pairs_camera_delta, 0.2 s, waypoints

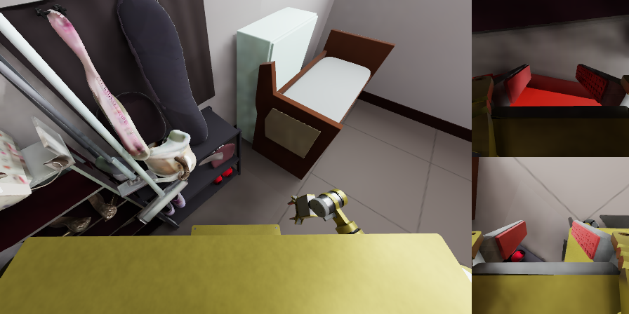R 297 293 866, -16 43 89, -2 90 -44, 70. L -603 618 979, -11 44 89, 76 -54 36, 71. Base. Camera 596, 0 -56 -83

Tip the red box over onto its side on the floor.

R: position x=+0 y=+0 z=+0 grip=+2 | L: position x=+1 y=+0 z=+4 rotation rx=+0.2 ry=-0.1 rz=+0.0 grip=+1 | base forward=+0 left=+0 turn_left=+0.0
